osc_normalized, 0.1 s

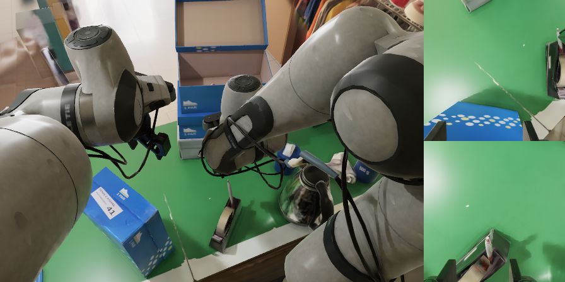R 374 -192 207, 5 2 -100, -3 -100 -2, 51. L 394 25 391, 12 -13 -98, -74 -68 0, 71. Camera -97 58 1003, 58 -24 -78, -38 -93 0

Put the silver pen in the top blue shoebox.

[0.001, 0.000, -0.023, 0.000, 0.000, 0.000, -0.13, 0.000, 0.000, 0.000, 0.000, 0.000, 0.000, -0.58]
